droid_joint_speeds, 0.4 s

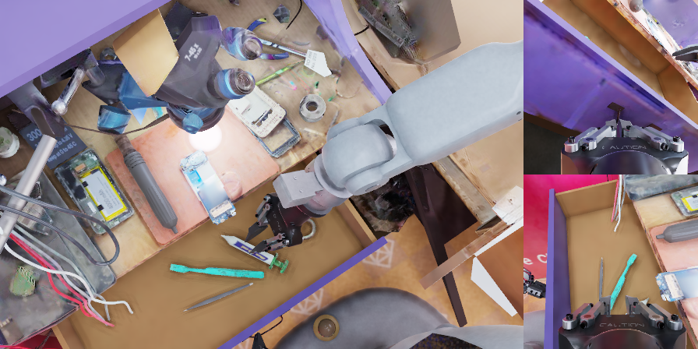R joints 32 53 -92 112 80 -24 -4, 349 62 25, 4 59 -81, 97 -20 -10, 22. L joints 118 -62 -22 -115 -55 -5 11, 212 139 -78, 78 -42 -46, -1 -74 67, 6. Camera 226 121 1025, 21 -14 -97, -55 -83 0

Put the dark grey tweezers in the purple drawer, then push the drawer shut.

[-0.01, 0.01, 0.00, 0.00, 0.00, 0.01, 0.00, 0.78, -0.06, 0.00, 0.00, 0.00, -0.02, 0.05, -0.04, 1.00]
